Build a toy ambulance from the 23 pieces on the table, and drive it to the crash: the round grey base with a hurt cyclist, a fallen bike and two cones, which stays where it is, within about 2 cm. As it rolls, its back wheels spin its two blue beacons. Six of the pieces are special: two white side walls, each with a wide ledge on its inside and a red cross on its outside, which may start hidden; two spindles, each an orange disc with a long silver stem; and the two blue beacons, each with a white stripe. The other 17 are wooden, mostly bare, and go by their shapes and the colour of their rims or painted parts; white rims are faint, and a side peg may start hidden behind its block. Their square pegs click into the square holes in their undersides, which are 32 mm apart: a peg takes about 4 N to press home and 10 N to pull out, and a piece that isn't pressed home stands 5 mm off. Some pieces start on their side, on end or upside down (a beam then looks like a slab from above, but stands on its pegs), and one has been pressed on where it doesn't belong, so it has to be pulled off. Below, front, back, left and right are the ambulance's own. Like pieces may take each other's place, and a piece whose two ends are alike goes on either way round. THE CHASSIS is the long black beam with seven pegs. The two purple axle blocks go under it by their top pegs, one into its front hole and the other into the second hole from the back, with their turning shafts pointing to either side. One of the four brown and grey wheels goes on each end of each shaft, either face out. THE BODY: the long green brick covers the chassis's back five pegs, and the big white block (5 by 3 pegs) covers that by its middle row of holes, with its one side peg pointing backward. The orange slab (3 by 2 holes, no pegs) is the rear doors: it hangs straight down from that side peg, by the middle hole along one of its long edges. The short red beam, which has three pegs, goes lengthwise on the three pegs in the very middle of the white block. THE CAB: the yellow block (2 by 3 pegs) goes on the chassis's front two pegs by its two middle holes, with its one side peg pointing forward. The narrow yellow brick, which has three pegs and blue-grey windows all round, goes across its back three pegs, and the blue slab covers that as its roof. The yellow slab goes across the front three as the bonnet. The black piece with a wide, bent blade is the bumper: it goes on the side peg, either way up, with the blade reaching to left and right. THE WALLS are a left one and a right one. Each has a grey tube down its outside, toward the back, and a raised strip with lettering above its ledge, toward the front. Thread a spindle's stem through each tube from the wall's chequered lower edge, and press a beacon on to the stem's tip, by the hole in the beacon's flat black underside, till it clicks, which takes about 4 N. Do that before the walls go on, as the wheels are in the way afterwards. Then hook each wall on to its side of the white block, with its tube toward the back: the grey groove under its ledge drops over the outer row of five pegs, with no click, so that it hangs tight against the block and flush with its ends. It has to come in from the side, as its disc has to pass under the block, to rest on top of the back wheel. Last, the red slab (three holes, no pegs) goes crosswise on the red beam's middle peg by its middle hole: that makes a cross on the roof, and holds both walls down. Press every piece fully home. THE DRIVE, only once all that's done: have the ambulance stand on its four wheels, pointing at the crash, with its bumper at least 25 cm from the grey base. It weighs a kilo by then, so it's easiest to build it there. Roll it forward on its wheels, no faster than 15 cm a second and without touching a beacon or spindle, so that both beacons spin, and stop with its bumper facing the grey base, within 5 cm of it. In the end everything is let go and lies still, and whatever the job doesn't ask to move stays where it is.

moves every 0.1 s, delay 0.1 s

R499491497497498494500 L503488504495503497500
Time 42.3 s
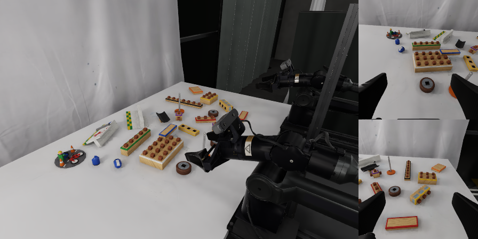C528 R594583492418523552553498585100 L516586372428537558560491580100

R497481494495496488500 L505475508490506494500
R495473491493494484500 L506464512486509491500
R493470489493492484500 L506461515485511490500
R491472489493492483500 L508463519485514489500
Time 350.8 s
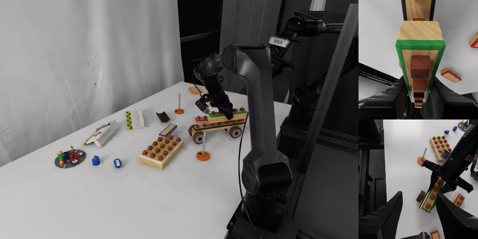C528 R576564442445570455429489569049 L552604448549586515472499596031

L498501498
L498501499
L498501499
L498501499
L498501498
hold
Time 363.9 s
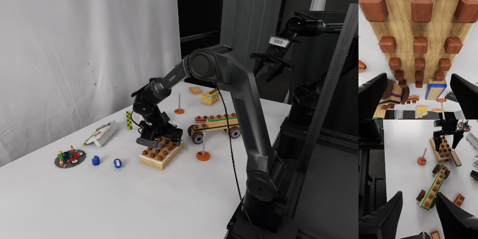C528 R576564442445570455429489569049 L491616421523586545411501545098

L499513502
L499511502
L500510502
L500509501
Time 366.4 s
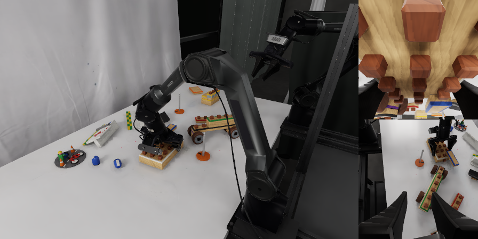C528 R572562443442569457435494576035 L491620421522587545410500544095

R477497512493515495500 L487464522506498510490
R478498512493514495500 L485472529507497513490
R476498513493515495500 L482478534508496516490
R478498513493514496500 L481480533508496515490
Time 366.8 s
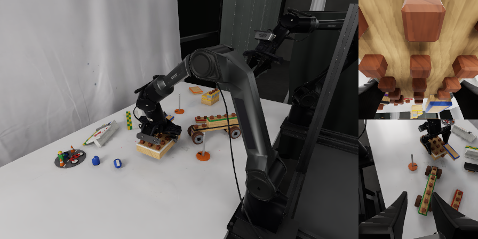C528 R565560446440569460448505585035 L488614429513587548410489543095

R476498515493516496500 L479477538510495517490
R474498516492517496500 L478476541511494517490
R477498514493515497500 L481479536510495515490
R476499515492515497500 L482477537511494515490
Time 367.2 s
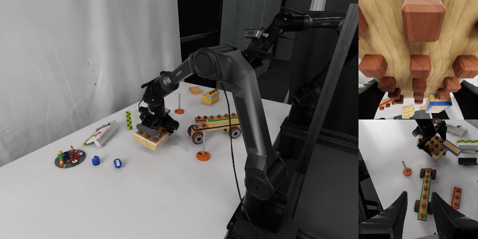C528 R557559449436568464463514592035 L483611440497583555412471538095

R474498516492516497500 L482474539512494517490
R477499515493514497500 L484475534510494515490
R476499516492515497500 L484470536511494516490
R474499517491516497500 L483467538512494517490
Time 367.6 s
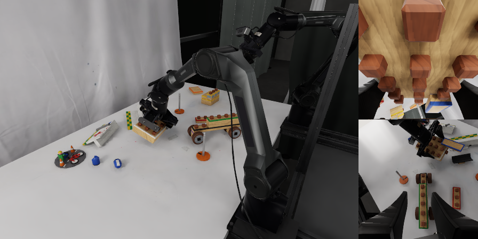C528 R551558452433567467477523595035 L480609450483578561416457532095

R478500515493514498500 L485469532511494515490
R476500516492515498500 L486465533513493516490
R474499518491516497500 L487461535514492517490
R478500515493513498500 L488464530512494515490
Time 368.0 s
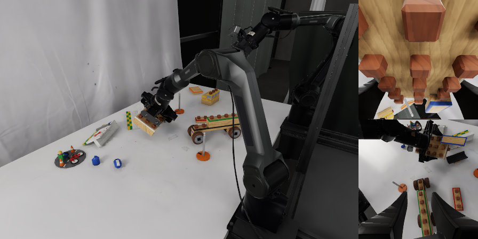C528 R543557455430566471492533594035 L477604460470569566421443522095

R476500517492514498500 L489460531513494516490
R474501518491516498500 L490456533514493518490
R478501516493513499500 L489460526512493516490
R476501518491515499500 L493455526513493517490
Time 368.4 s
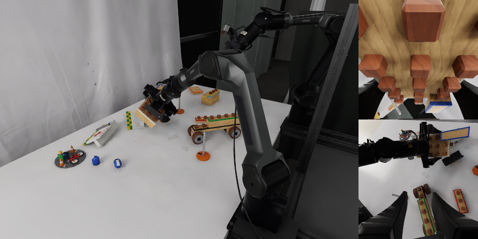C528 R536557459428565475507543590035 L476599470457557570429431513095

R474501519490516499500 L495450527515492517490
R479501517492513499500 L494455521513493515490
R477501518491514499500 L498450521515492515490
R474501520490516499500 L501446521516490516490
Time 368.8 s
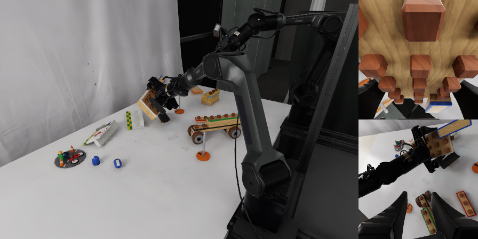C528 R529557462426563479519551584035 L477592477448544573438422503095

R469502522488519500500 L498453515514491513490
R468503524487520500500 L497461508510494510490
R468504525487519501500 L496470502506497507490
R468504525486519501500 L492474499505498506490
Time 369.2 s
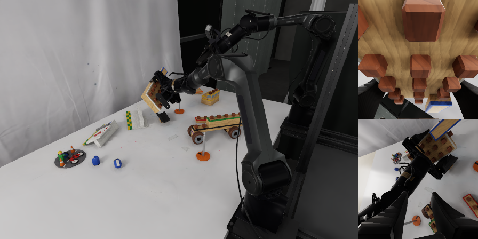C528 R520557467423561484534561571035 L479587482441535573443418493095

R468504525486519501500 L492474498504498505490
R468504525485519501500 L493474498504498505490
R469505525485519502500 L493476498504498505490
R470505525485519502500 L494479498504498504490
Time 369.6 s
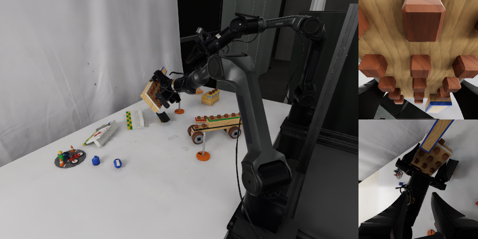C528 R509558474419558490547573549035 L478585482440532573445417491095

R470506525485519503500 L496484499503499502490
R470506525486518503500 L498491499
R471507525486518503500 L500497500
R473507524487516503500
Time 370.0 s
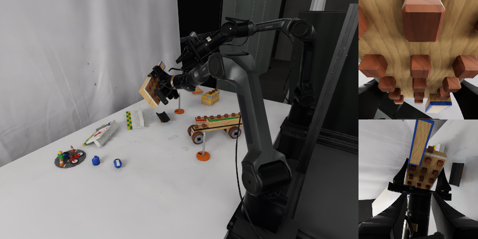C528 R499560479417555497553581525035 L477581482438528573447416488095

R480506520490512503500 L502503501
R482506515494508502500 L502502500
R484507510498505501500 L501502500
R485507507499503501500 L502502501
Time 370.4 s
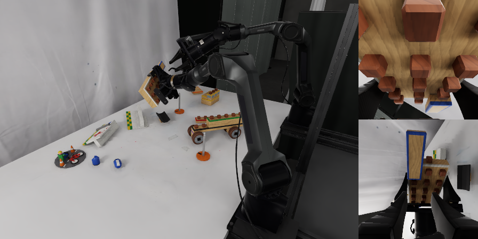C528 R493562483416554500553584512035 L477581482438528573447416488095

R488507506 L501502500
R489506504 L502502500
R490505503 L501502500
R490504502500501501500 L501502500
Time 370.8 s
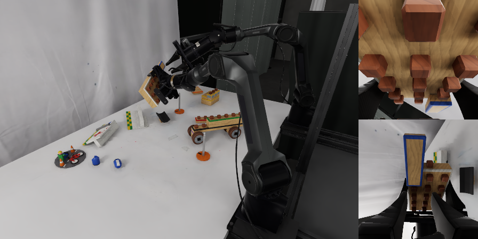C528 R489564484416554501553584511035 L477581482438528573447416488095

R490505502 L501502500
R492504502
R494503502
R497501501
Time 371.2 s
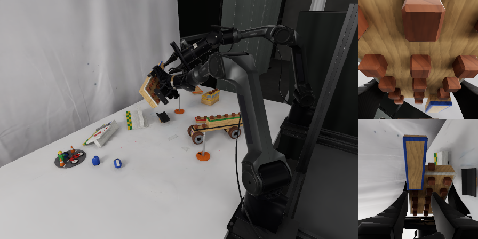C528 R487566485415553501553584509035 L477581482438529573447416488095

R498500501
R498500502
R498500502
R498501502
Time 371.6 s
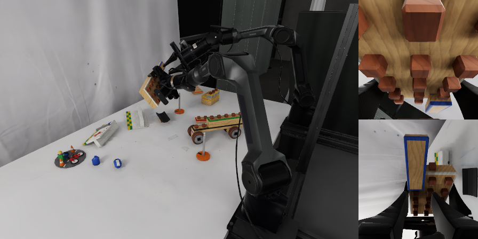C528 R487565485415553501553584510035 L477581482438529573447416488095

hold
hold
hold
hold
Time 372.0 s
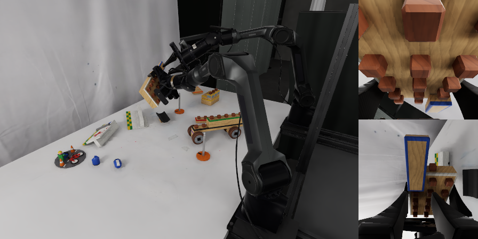C528 R487566485415553501553584510035 L477581482438529573447416488095

hold
R497501500
R494501500
R492502500
R492503500501501499500
R492503500
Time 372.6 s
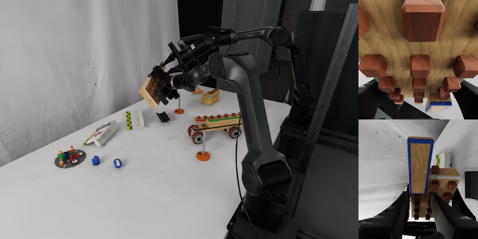C528 R484566486415552503552585510035 L477581482438529573447416488095

R494503500
R498503499
R501504498
R502504499
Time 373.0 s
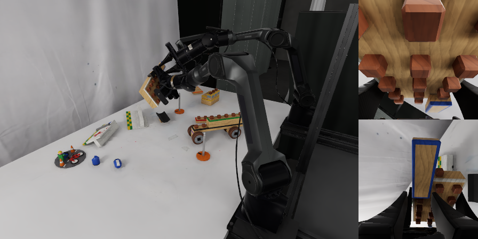C528 R482566486415552504552585511035 L477581482438529573447416488095

R502504499
R502504499
R501503499
R501502499
hold
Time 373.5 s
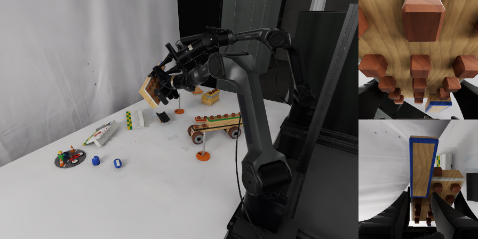C528 R482567485415553503553584511035 L477581482438529573447416488095

hold
hold
R496502500
R492505500
R492505500
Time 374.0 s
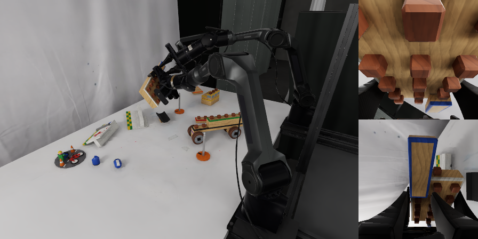C528 R482567485415553503553584511035 L477581482438529573447416488095

R492505500
R492504500
R492504500
R492504499
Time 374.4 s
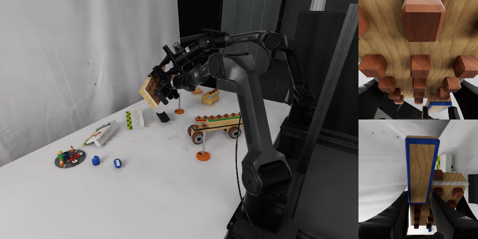C528 R479569486416553503553584511035 L477581482438529573447416488095

R492504499
R495502499
R498501499
hold
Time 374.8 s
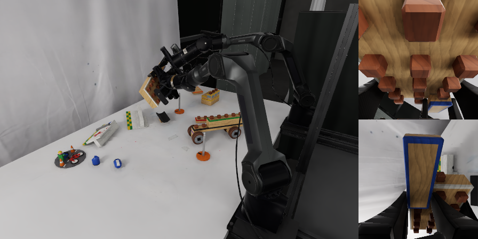C528 R477571486416554503554584511035 L477581482438529573447416488095

hold
hold
R499499499500500501466
R499499499500500501466
R500500500500500500470
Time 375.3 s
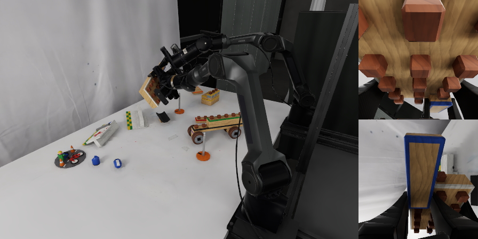C528 R477570486416554503554584511031 L477581482438529573447416488095

R500500500500500500470
R500499500500500500470
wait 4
R501498499 L494503497500498499490
R502495497500500501490 L489507493499497499490
R502492496 L486511491499497498490
R503489496500499502490 L483514490499496497490
R504486495 L481518488498495497490
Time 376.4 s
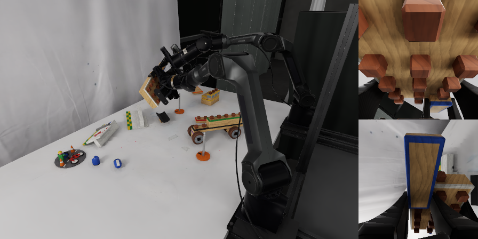C528 R477571486416554503554584510031 L477581482439529573447416489095

R504483494500499503490 L478522486498494496490
R505480493500499503490 L475525484497493496490
R506477492500498504490 L472529482497492495490
R507474491500498504490 L470533480496492495490
R507471490500498504490 L467536478496491494490
R508468488499498505490 L464540476496490493490
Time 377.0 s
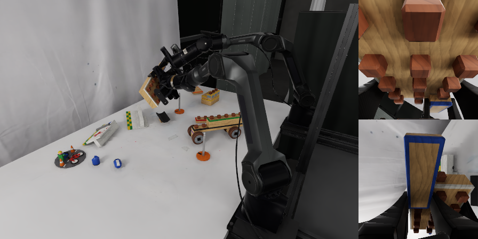C528 R477571486415553503553584511031 L477581482439529573447416489095

R509465487499498505490 L462543474495489493490
R509465488500498505490 L462543474495489493490
R508465488499498505490 L462542474495489494490
R507466490500498505490 L465541475495490494490
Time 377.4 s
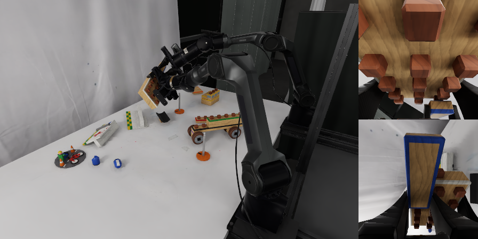C528 R478568483415553502553584511031 L473584479437531571445417488095

R503479499500500504490 L485526487497495496490
R503499504499501500490 L503501504501501500490
R504507506 L510490513502504502490
R505511507500502498490 L512485516502505504490
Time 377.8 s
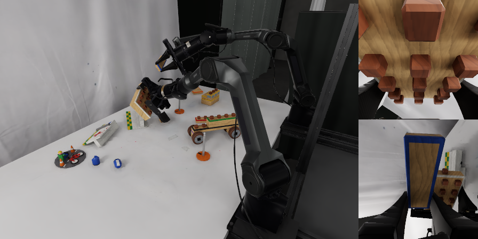C528 R479562481414550501550586512031 L467592475434536566443419486095

R504509507 L509486513502504503490
R504506508 L508487511502504503490
R503505509500502499490 L507488510502503503490
R503506509 L507487510502503503490
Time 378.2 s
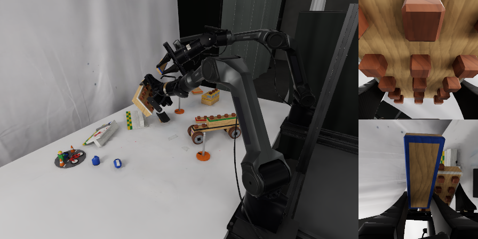C528 R480566482415552501552585511031 L469589478435533569444418487095

R503505509 L507487510502503502490
R503506508 L507488509501503502490
R503506508501501499490 L506488509501503502490
R503505507 L507488509501503503490
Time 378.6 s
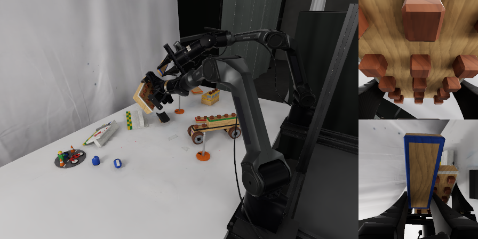C528 R481568483416554502553584511031 L470586480436531571445417486095

R502505507 L507489508501503502490
R502504507 L506492506500503502490
R502501506 L504493505500502502490
R501501506 L503494504
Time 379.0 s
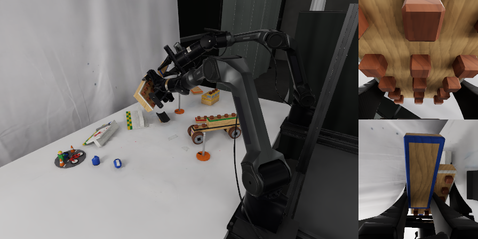C528 R481569483416554502554583512031 L471585481437530571446417487095

R501500505 L503493504
R501500505 L503494503
R501500504 L503495503
R501499503 L503496502
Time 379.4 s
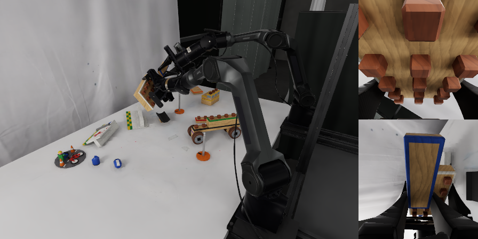C528 R481569484416554503554583511031 L471584482437529572447416487095

R501498501 L502497502
R500498500 L501497501
hold
hold
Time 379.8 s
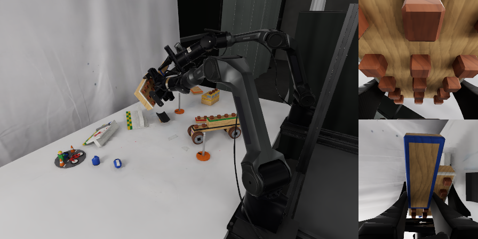C528 R481569485416554503554584511031 L472583482437529572447416487095

hold
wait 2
R506506504495503495490
R511511509489505491490
R517519513485508487490
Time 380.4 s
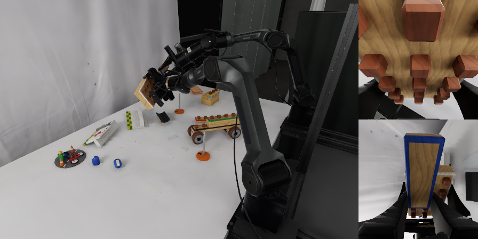C528 R483570486417556502556582506031 L472583482437529572447416487095

R520522515484509486490
R521525513484510485490
R522527512484510485490
R523529511485511484490
